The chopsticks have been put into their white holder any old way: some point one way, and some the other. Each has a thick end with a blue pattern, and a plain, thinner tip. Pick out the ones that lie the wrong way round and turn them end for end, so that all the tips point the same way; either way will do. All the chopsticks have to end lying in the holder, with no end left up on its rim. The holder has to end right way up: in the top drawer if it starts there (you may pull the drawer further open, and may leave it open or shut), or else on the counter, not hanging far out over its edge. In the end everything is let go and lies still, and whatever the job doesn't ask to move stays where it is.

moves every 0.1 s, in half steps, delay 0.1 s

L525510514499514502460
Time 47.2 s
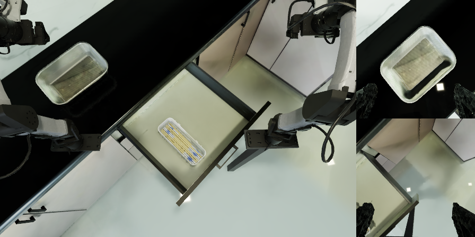C568 R604650381497589545600503501094 L380646379497587549600501504094

L550520530498528506460
L596540550494554510465
L629556567490572515485
L647568563489582517492
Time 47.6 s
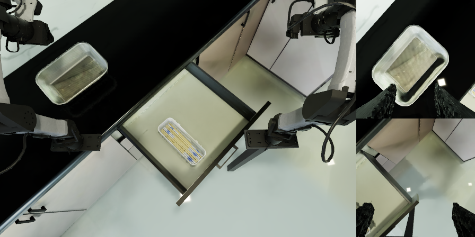C568 R604650381497589545600503501094 L391650383505589545599502486044

L651570552490584520500
L653570531493582519500
L656566518495582519500
L655570498495580518500
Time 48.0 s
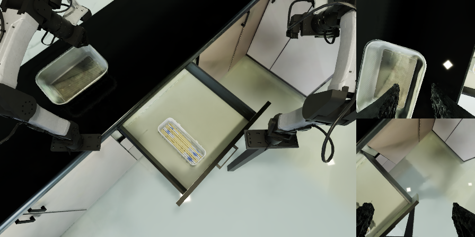C568 R604650381497589545600503501094 L417662390515593533583506444041

L653574486495580518500
L648576467495580518500
L647576454497580518500
L642578437497578518500
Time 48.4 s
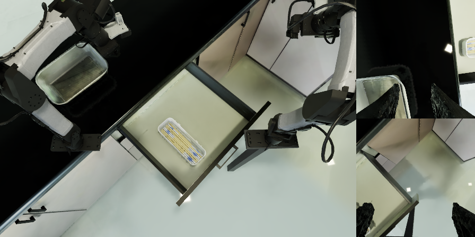C568 R604650381497589545600503501094 L444674386519596520551508414041

L637580429497578518500
L626582414497576518500
L615586403497576518500
L605584388500576517500
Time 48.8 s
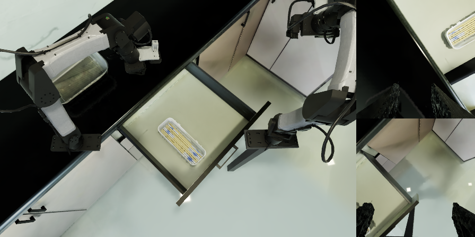C568 R604650381497589545600503501094 L468687373517598510511508401041

L599584382500576517500
L585586374500574517500
L575588368500574517500
L560590362502574518500
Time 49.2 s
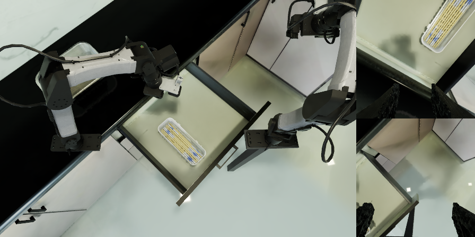C568 R604650381497589545600503501094 L485700352512599503470506405041

L552590359502574516500
L548602371504566512500
L546610387503560508500
L531638426502542505500
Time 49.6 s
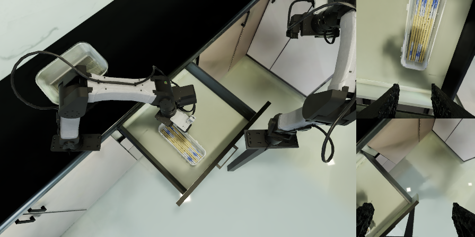C568 R604650381497589545600503501094 L496714328507600500437505422041

L521656457502528505500
L494646483501516509500
L479624494501508513500
L483570500501506509500
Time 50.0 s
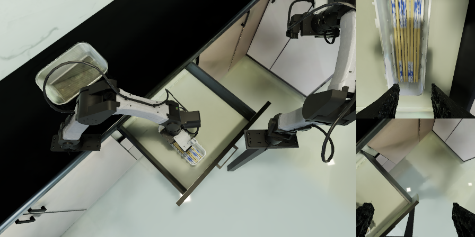C568 R604650381497589545600503501094 L497737320502600500427501432041

L494532500500504504500
L496512500
L491510501500504504500
L487510499500504506500
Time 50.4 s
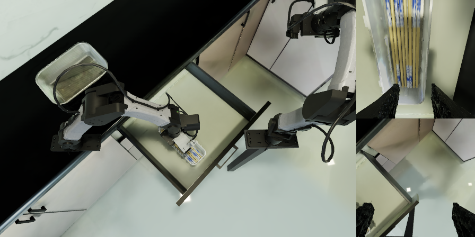C568 R604650381497589545600503501094 L497742320502600500426501432041

L485510499500504506500
L484510498500504506500
L485510499500502506500
L487508499500502506500
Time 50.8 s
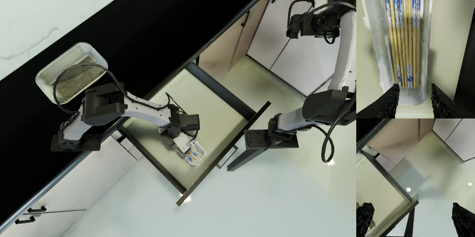C568 R604650381497589545600503501094 L497742320502600500425501433041

L489506500
L492502499
L494498500
L494498500
